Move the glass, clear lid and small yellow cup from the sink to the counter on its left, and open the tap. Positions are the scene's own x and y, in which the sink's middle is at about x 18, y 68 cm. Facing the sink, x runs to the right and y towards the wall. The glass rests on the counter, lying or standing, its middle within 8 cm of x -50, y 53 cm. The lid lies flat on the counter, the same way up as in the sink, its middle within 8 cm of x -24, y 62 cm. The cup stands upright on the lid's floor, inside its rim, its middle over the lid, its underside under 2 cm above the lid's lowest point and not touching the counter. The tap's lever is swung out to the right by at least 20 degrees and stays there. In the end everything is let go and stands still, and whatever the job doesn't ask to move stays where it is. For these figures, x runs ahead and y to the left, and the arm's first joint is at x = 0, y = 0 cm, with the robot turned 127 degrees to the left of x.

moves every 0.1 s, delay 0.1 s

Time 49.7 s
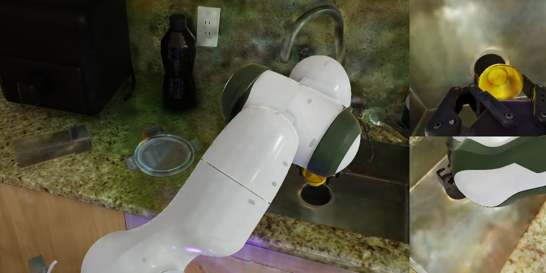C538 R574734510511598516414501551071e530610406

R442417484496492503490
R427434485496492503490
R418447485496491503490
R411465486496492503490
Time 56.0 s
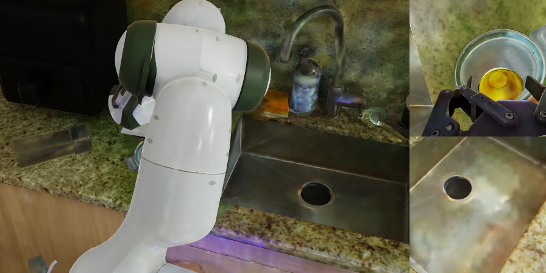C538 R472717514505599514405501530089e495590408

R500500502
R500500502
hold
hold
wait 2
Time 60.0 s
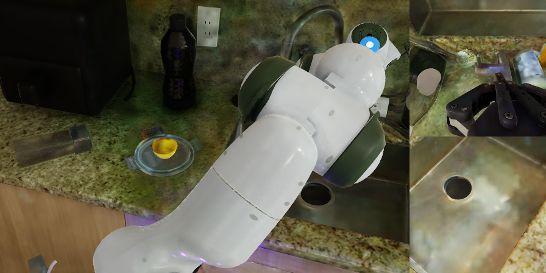C538 R597685535518578560405499531000e536605396

R499501500
R501502499
R503502498
R502501499
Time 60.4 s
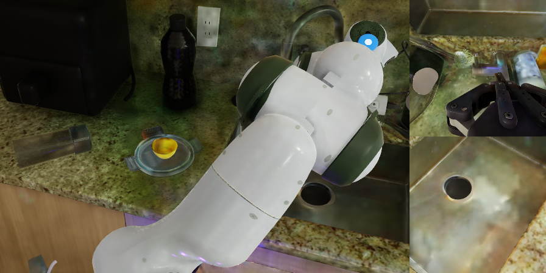C538 R596685536518579559404500529000e535605397

hold
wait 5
R501509503
R502518508
R503528513
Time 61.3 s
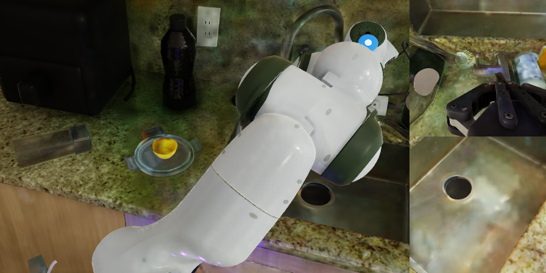C538 R596686535518579558404500529000e535606398

R504535519
R506538522
R508538524
R512536523
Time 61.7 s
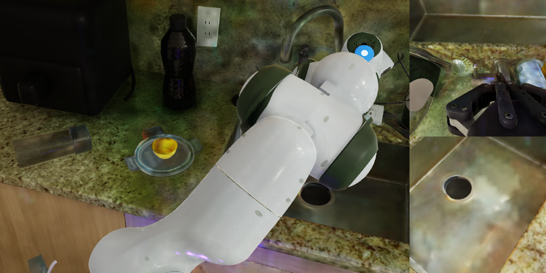C538 R596696539517580557404499529000e536613402

R516534521
R524524514
R530515507
R532507501
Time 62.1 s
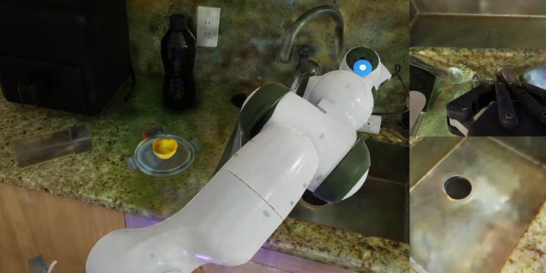C538 R599706543517580558404499529000e537623407

R530501498
R525499496
R522499496
R518500496
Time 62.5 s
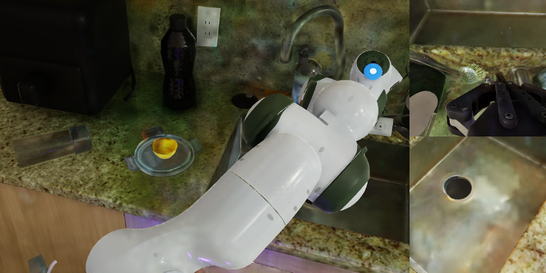C538 R607707543519579558405502530000e539629407

R515500497
R513501497
R512501497
R506499497
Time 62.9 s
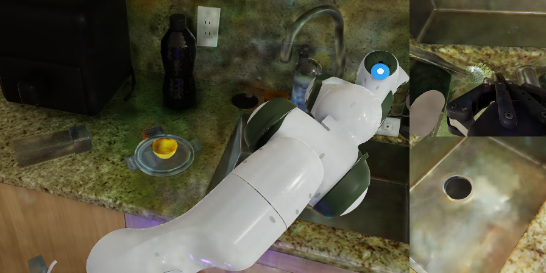C538 R611706542519579558405502530000e539631407

R501496496
R496490495
R490484493
R485474488
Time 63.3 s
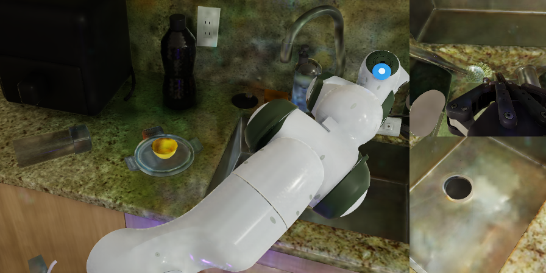C538 R611706542519579558404501529000e539631407

R481466482
R478458476500501502529
R477455470500501502529
R476457468500502502540
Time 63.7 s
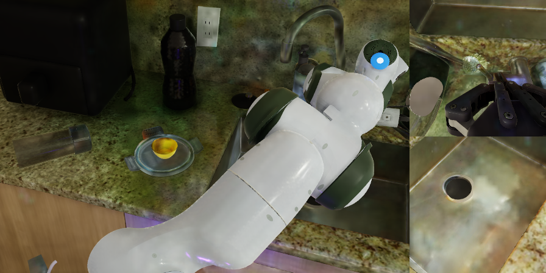C538 R607697542519579559404502528008e539623405

R476462468500502502540
R478470470499502502540
R480476473500502502540
R484486478500502502540
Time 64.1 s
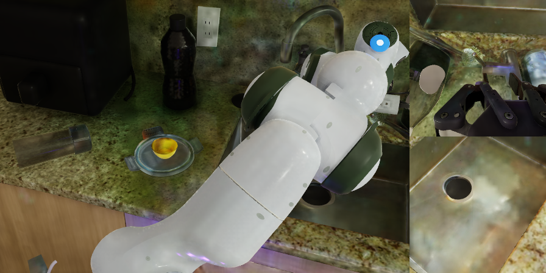C538 R603686537518579559404501528046e537611400

R488493482500502502538
R491497486501501501528
R493498489501501501519
R494497491502501501509
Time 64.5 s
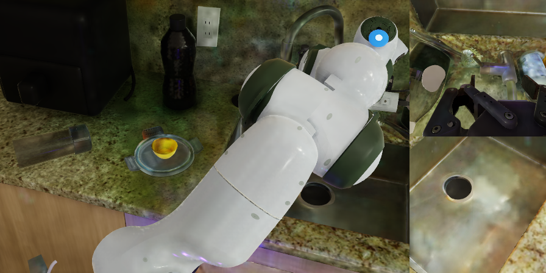C538 R601684535518580558404501528085e536607397

R494496492
R494498491
R493501492
R493504495
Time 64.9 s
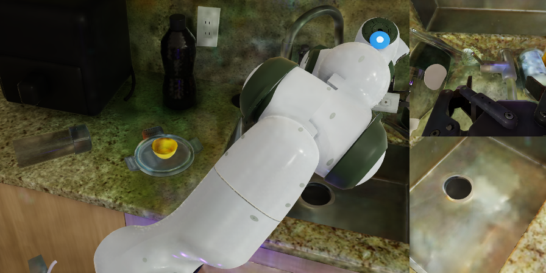C538 R601682533518578559404500529089e537605395

R495504498
R498503500
R501502501
R502500502
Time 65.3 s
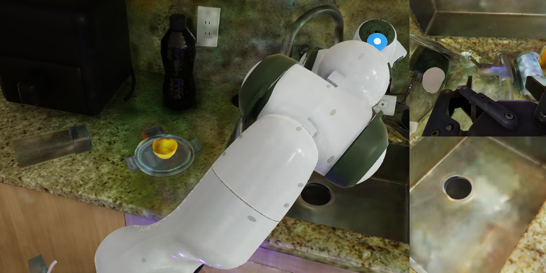C538 R599683532517579559404500529089e536603394

R503500502
R503500502
R503500502
R503500502
R502500502
R502500502
R502500502
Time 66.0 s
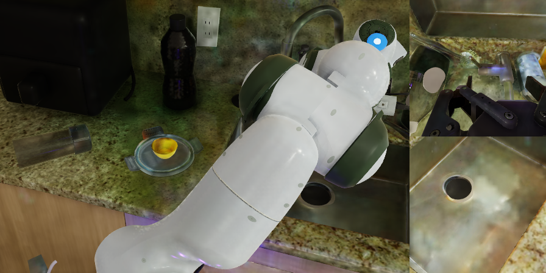C538 R599683532518579559404500529089e536603394

R502500502
R501501502
R501501502
R500502502
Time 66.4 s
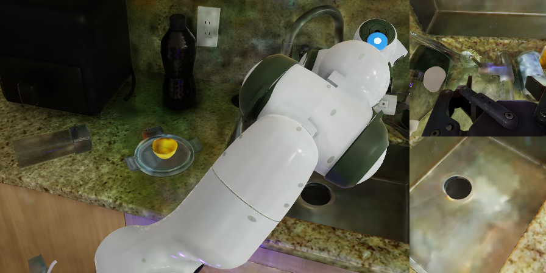C538 R599682532518579559404500529089e536604394

R500502502
R500502502
R500501502
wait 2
R498500501
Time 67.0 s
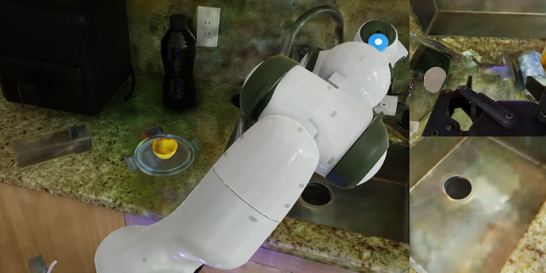C538 R600683532518579559404500529089e536604394

hold
hold
hold
hold
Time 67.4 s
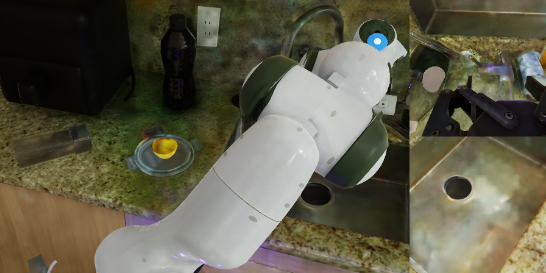C538 R599683533518579559404500529089e536604395

hold
hold
hold
hold
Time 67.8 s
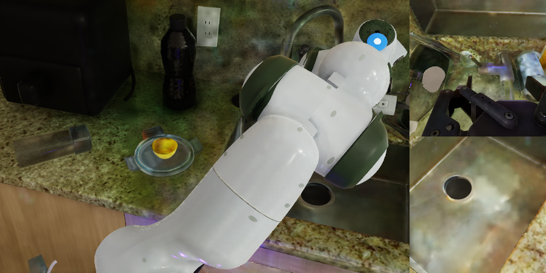C538 R599683533518579559404500529089e536604395

done
